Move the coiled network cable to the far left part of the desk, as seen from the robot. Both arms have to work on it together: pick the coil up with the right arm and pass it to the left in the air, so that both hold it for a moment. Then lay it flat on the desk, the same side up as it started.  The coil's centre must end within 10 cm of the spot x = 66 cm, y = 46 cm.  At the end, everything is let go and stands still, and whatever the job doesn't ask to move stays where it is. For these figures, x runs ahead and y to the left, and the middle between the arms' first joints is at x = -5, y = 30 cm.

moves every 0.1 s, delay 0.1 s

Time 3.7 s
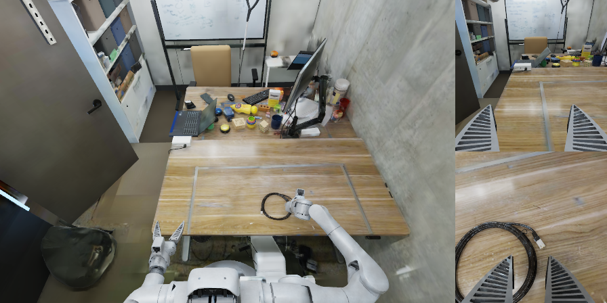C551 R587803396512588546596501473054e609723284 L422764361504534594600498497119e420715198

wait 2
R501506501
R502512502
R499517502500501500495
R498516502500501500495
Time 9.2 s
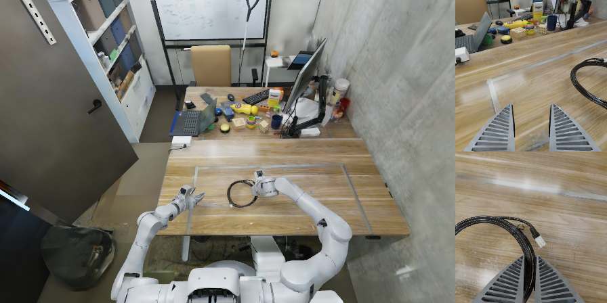C551 R531796422490588546598500522015e592720325 L455777414538564566587498451058e382744292

R474494513501494501490e488491517 L507498522498504501491e489476531
R471490520501493501490 L514504524497505501491e489470536
R464492520501492501490 L508500535498504502495
R474495512501494500490 L503495526
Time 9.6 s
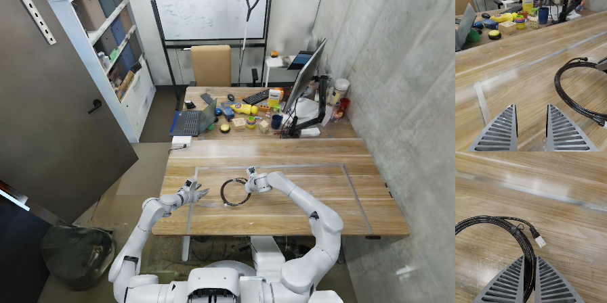C551 R522796426486588545595500530015e586719331 L460780420542568560584496446049e380737304

R476495511501495500490 L504493524500501500500
R476496512500495500490 L509499521500502500500e499480523
R475495512500496501490 L510498522e498478522
R479494511501497500490 L503495521501500501500
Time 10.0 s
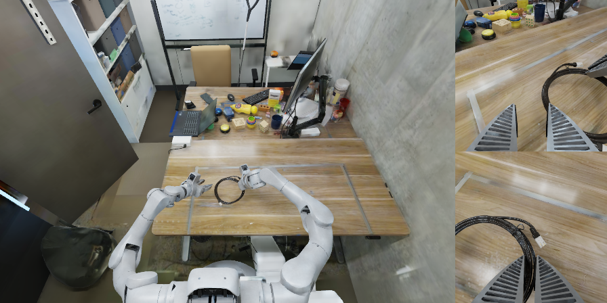C551 R513795430483588544593500536015e579718337 L463781428543569557582496443049e380730314

R483495509501497500490 L503496517
R489496505e495493506 L503496510
R492497505e496493505 L503498507e497488507
R491494507 L504499507e496486508
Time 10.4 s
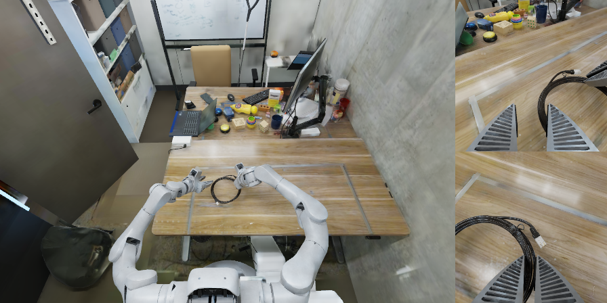C551 R508796432482588543592499539015e575717340 L466781432543570557582496443049e381726319

R490494506 L499496511
R491496504 L500496509
R492496504 L502499506
R493496504 L503499506
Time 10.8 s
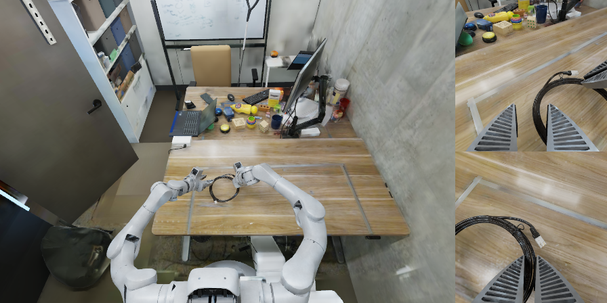C551 R505795434482588544592500540015e573716341 L465781435543570558582497443049e380722321

R493496504 L503499505e498490506
R493497504 L503499505e497488506
R495497503 L497495507
R497496503 L498496505
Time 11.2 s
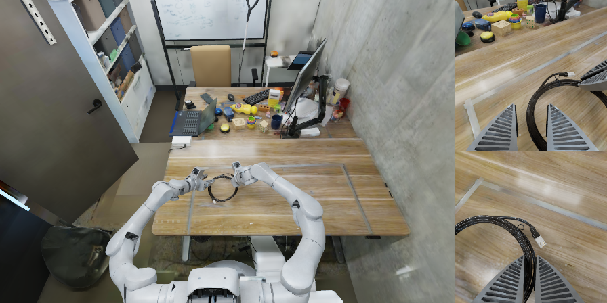C551 R504795434481588543592500540015e571716342 L467782436543570557582496443049e380720323

R498496503 L500499502
R499497502
R499497502
R499497502
R499497501
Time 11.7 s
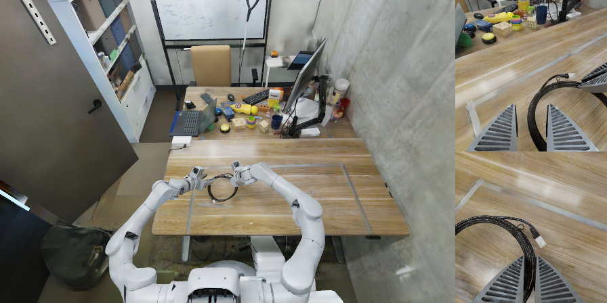C551 R503794435481588544592500539015e571716342 L466781436543569558582497443049e380720323

R499498501
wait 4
L501506501
L502511503500500499500
L502516504499500498493
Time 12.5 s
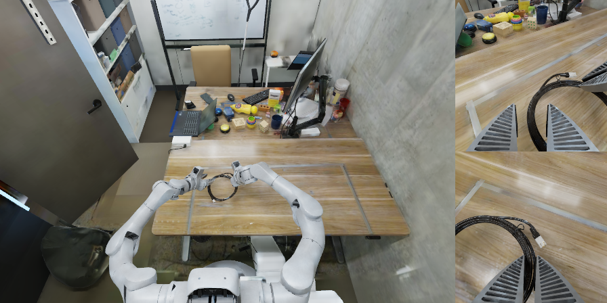C551 R503794435481588544592500539015e571716342 L467783437543569558582496443049e380720323

L502517503499501498493
L502515502
L501512501
L500508500
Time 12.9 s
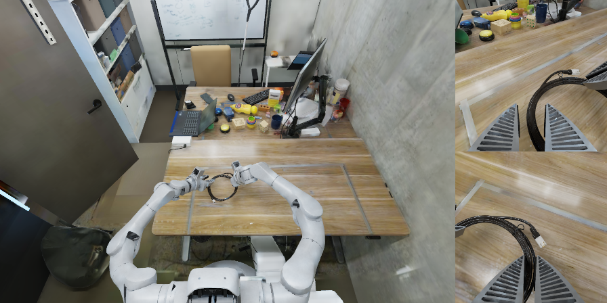C551 R503794435481588544592500539015e571716342 L467788439545569557582495443042e381721323

L501507499500500499492
L501507499500500499492
L500509498
L500508499
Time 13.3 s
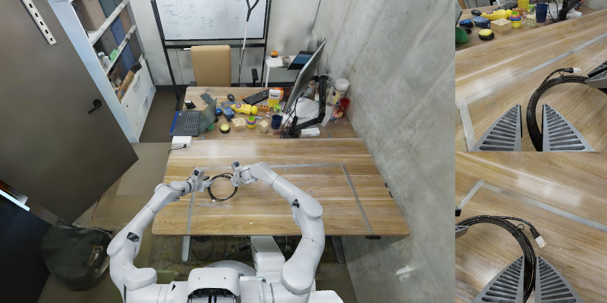C551 R503794435481588544592500539015e571716342 L467790439545568558582494443033e381722323

L500508499
L501507499500500500495
L501506499500500500495
L501504499500500500468
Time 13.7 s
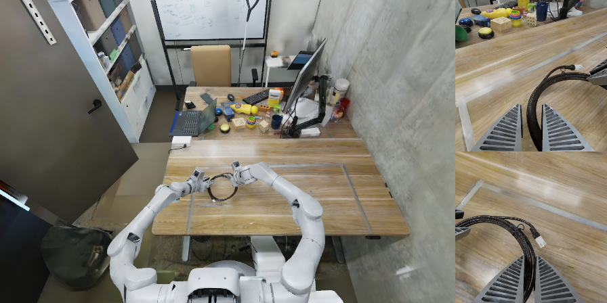C551 R503794435481588544592500539015e571716342 L467792439545568558582494443030e382722323

L500503499500500500471
L500502499500501500484
L500502499499501501485
L500502498499500501485
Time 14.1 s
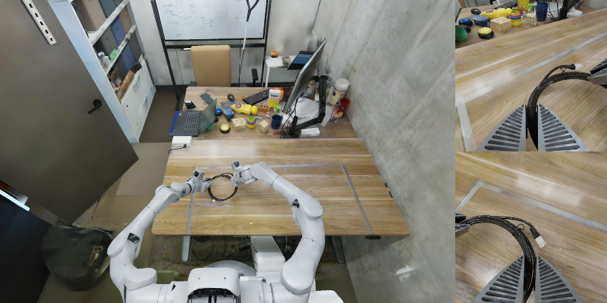C551 R503794435481588544592500539015e571716342 L468792439545568558582494443016e382723323

L500502498
L500502498
L500502499
hold
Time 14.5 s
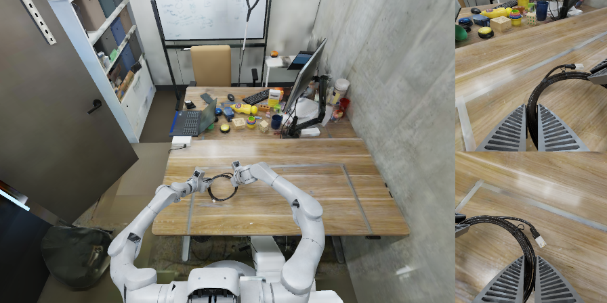C551 R503794435482588544592500539015e571716342 L468792439545568558582494443016e382723323

hold
R500500500500500500528
R500500500500500500528
R500500500500500500522
hold
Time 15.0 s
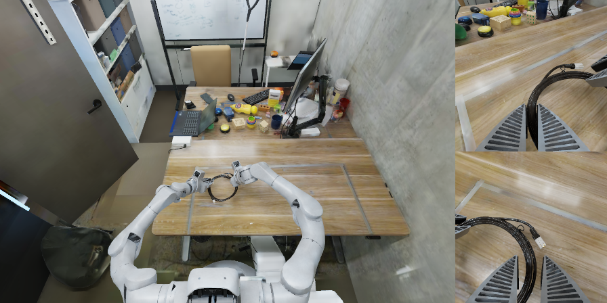C551 R503794435481588544592500539041e571716342 L468793439545569557582494443016e382723323

hold
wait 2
R500494499 L492500503
R501488498 L485501506
R505480498 L473501512501496500490
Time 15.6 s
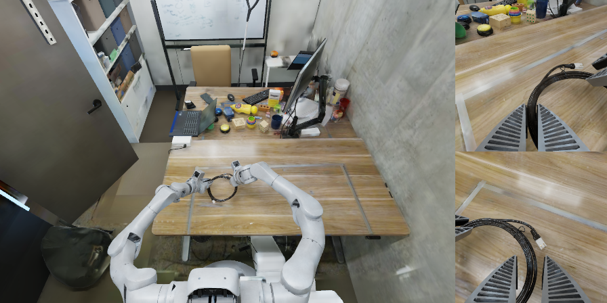C551 R502792434481588544592501539042e571715342 L465794439545569556582494443016e381722323

R509475496 L467501516501491500490
R508480497 L474501512501492500490
R513482495503500500500 L476504509500490500490
R518480491505500501500e532490486 L470503512500486500490
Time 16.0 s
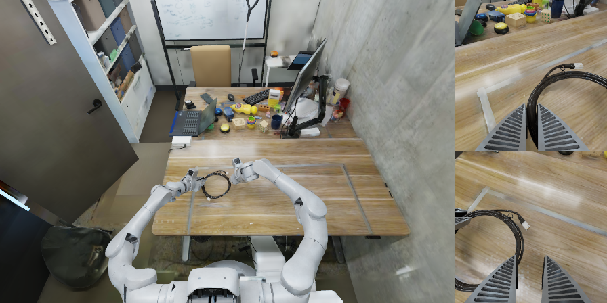C551 R504784433480587544592501540042e574712342 L455794444538569561587495451016e380722321

R517488492503501501500e527490488 L478504508500489500490
R521490492504501501519 L479508506499489500490
R525489488507500502519 L472508510499486500490
R522495490505500501511 L480506506499490500490e508514496
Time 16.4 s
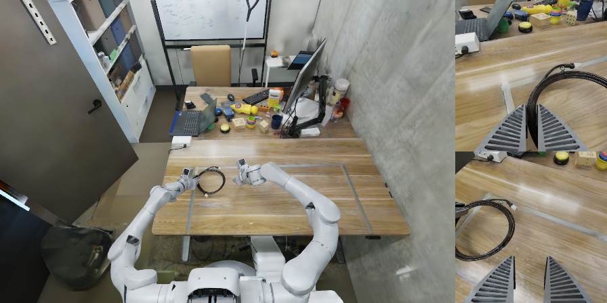C551 R509777429478584550592501540054e585710336 L444795448526569568594496468015e381726320

R522500489504501501517 L482510505499491500490e508514497
R522497489506501502516 L475515508500489501490
R524499489505501502509 L473514509500489501490
R526500487505501502517 L477516510501494500490
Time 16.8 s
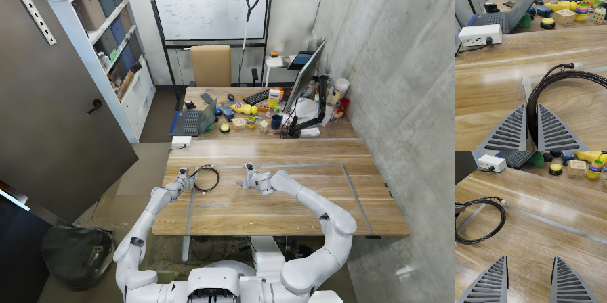C551 R516774425475579556592501540074e596710326 L435800451516570570598497482015e384730319

R527498487506501502516 L480520509
R525500488505501501509 L483520507
R522500489504501501517 L489514505
R519499491503501501516 L495509504
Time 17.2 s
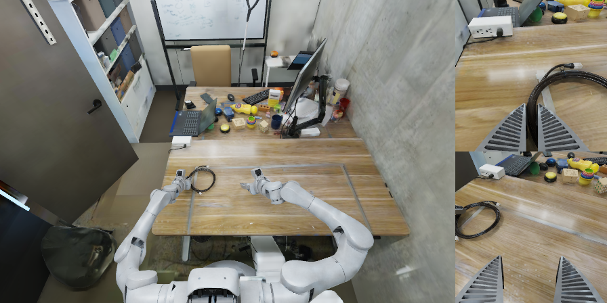C551 R524772420472573563592501540096e605709313 L427809454513570570599497485015e385731319

R518500492503501500509 L497506504
R515500494 L498504503
R512501495502500500500 L499503503
R508500498 L500500503
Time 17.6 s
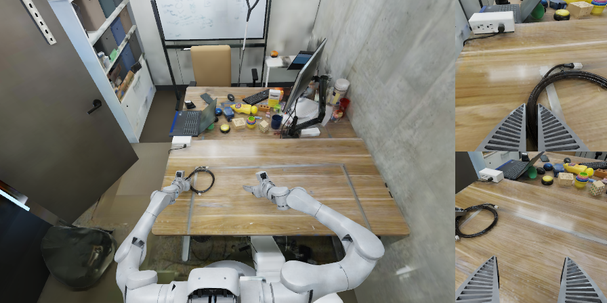C551 R528772418472571565592501540104e609707306 L426811454513570570599497485015e385731319

R508501497501500500516 L501499502
R507500498501500500516 L501498502
R508501498501501499509 L500499502
R508500498 L500499502
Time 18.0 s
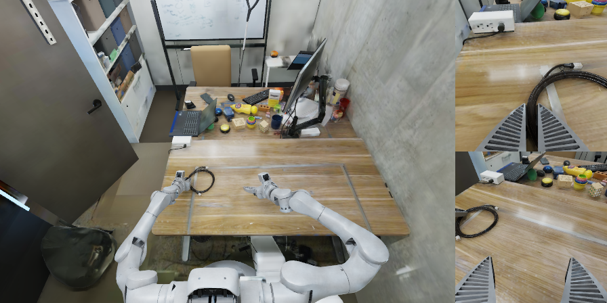C551 R530771416471570566592501540119e611705302 L426812454513570571599497485015e385731319

R508500498 L500500502
R508500498501500500500
R505501499
R505502500
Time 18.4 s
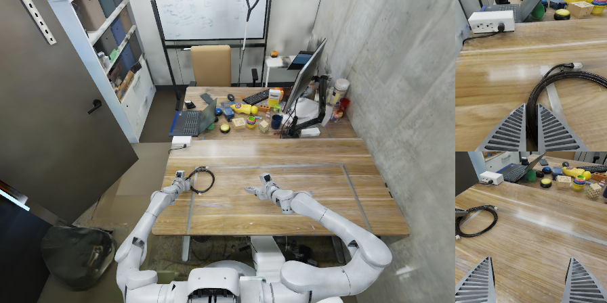C551 R532771416471569566592501540119e612705300 L426812455513569571599496485015e386731319

R503501500
R503501500
R502501501
R502501501
R502501501
R502501500
hold
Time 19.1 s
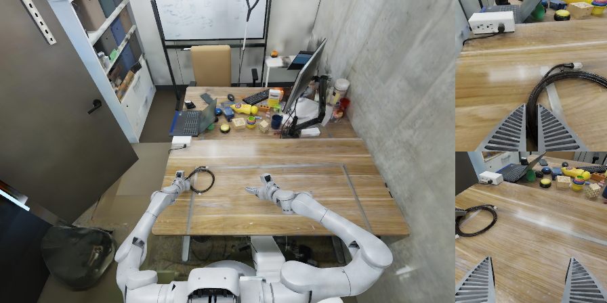C551 R533771416471569566592500540119e612704299 L426812455513569571599497485015e386731319

hold
hold
L500500500500500500527
L500500500500500500527
L500500500500500500523
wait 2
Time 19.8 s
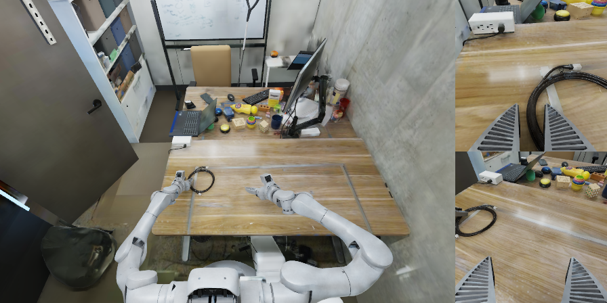C551 R533771416471569566592500540119e612704299 L426812455513569571599497485040e385731319

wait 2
L500489497
L500477494
L498464484499500500523
L498458475499500500523
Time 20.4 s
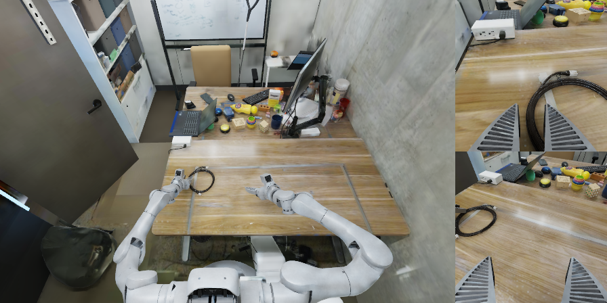C551 R533771416471569566592500540119e612704299 L427802453514568572599496485050e383730316

L499460465499500501540
L500467458498501501531
L501477462498501501540
L500484469499501502532
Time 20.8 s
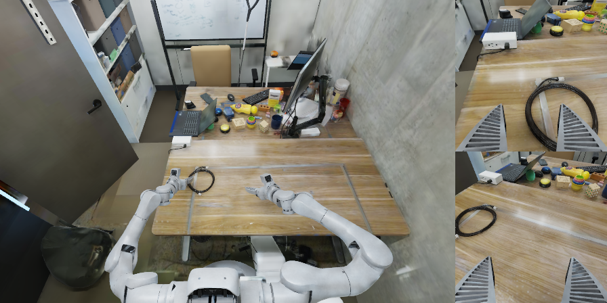C551 R533771416471569566592500540120e612704299 L426786441513568572599495486100e377730309

L501494482499501501519
L500501492499501501506
L499502497
L499501497
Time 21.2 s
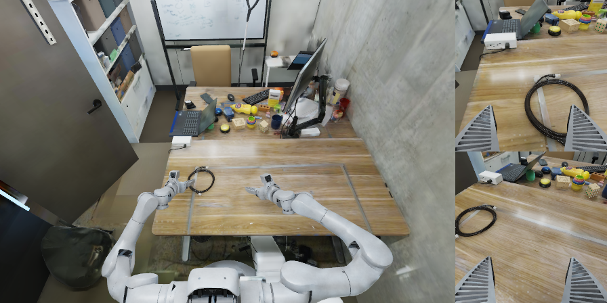C551 R533771416471569566592500540120e612704299 L426784437513569571599496485118e376730306

L500501497
L500501497
hold
hold
hold
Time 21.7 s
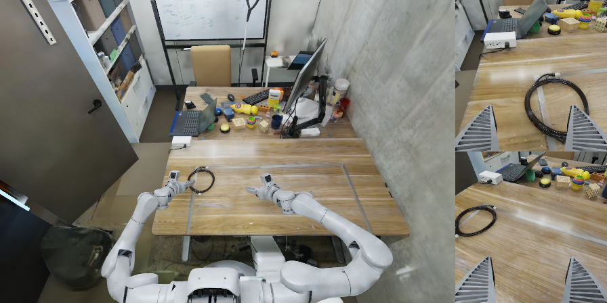C551 R533771416471569566592500540120e612704299 L427784436513569571599496485118e376730306

hold
hold
hold
hold
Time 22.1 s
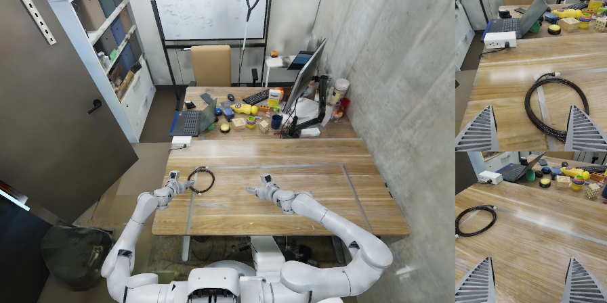C551 R533771416471569566592500540120e612704299 L426784436513569571599496485118e376730306

hold
hold
hold
hold
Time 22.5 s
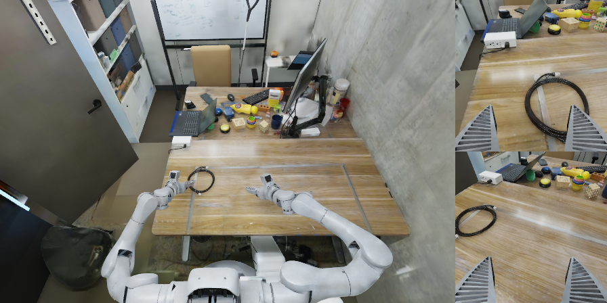C551 R533771416471569566592500540120e612704299 L426784436513569571599496485118e376730306

hold
hold
hold
hold
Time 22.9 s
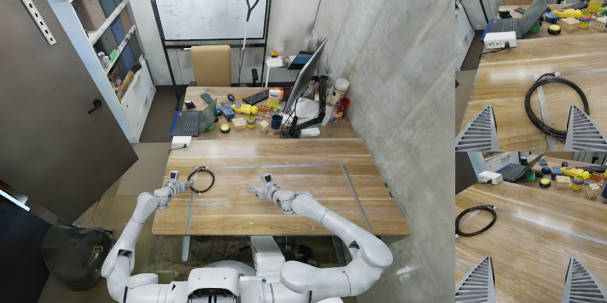C551 R533771416471569566592500540120e612704299 L426784436513569571599496485118e376730306

done
